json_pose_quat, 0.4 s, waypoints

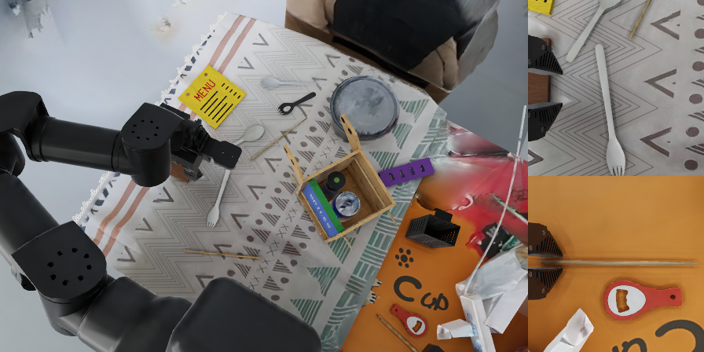R 154 -448 14, -1 0 -100, 97 -24 -1, 13. L 299 274 55, 0 0 -100, -100 -7 -1, 34. Camera 164 18 1035, 19 11 -98, 49 -87 0
{"right": {"position": [0.154, -0.448, 0.014], "rotation": [0.002, -0.787, -0.616, 0.004], "gripper": 0.013}, "left": {"position": [0.299, 0.274, 0.055], "rotation": [0.003, -0.730, 0.683, -0.001], "gripper": 0.034}}

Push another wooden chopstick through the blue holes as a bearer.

{"right": {"position": [0.153, -0.447, 0.024], "gripper": 0.000}, "left": {"gripper": 0.036}}
